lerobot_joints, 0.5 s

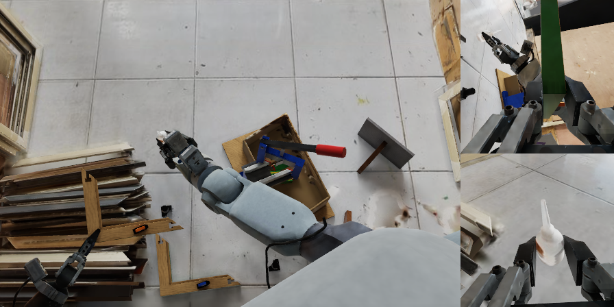R joints -49 89 3 49 9 0 9, 620 -62 70, 85 15 -50, 22 -97 9, 29. L joints 52 -40 26 -63 -100 13 63, 414 173 237, 50 -87 -1, -27 -16 95, 20. Camera 105 27 1190, 32 -18 -93, -50 -87 0
{"right_j1.pos": -48.5, "right_j2.pos": 88.8, "right_j3.pos": 3.3, "right_j4.pos": 48.8, "right_j5.pos": 8.8, "right_j6.pos": -0.1, "right_j7.pos": 9.2, "right_grip.pos": 29, "left_j1.pos": 52.0, "left_j2.pos": -40.0, "left_j3.pos": 25.7, "left_j4.pos": -63.4, "left_j5.pos": -99.8, "left_j6.pos": 13.1, "left_j7.pos": 63.4, "left_grip.pos": 20}

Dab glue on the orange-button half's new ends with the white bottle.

{"right_j1.pos": -50.4, "right_j2.pos": 86.9, "right_j3.pos": -1.6, "right_j4.pos": 47.4, "right_j5.pos": 17.0, "right_j6.pos": 5.4, "right_j7.pos": 11.5, "right_grip.pos": 22, "left_j1.pos": 52.0, "left_j2.pos": -40.0, "left_j3.pos": 25.7, "left_j4.pos": -63.4, "left_j5.pos": -99.8, "left_j6.pos": 13.1, "left_j7.pos": 63.4, "left_grip.pos": 0}
